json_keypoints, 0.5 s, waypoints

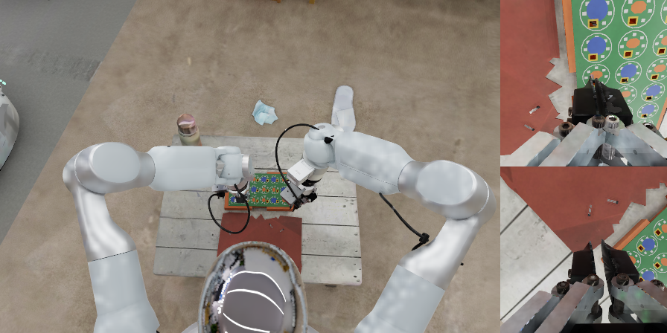R 444 -101 434, -20 18 -96, 68 73 0, 9. L 498 36 377, 12 -16 -98, 99 -3 13, 3. Camera -29 -4 1602, 46 3 -89, 5 -100 -1
{"right": {"points": [467.3, -122.4, 549.5, 433.9, -111.5, 433.9, 453.4, -90.6, 433.7]}, "left": {"points": [483.3, 55.1, 494.2, 509.2, 35.3, 378.2, 486.7, 36.0, 375.3]}}

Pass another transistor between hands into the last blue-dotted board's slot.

{"right": {"points": [451.9, -130.4, 551.8, 425.5, -125.4, 434.0, 445.0, -104.6, 433.9]}, "left": {"points": [494.9, 40.4, 483.3, 514.7, 37.5, 364.5, 495.0, 40.7, 362.9]}}
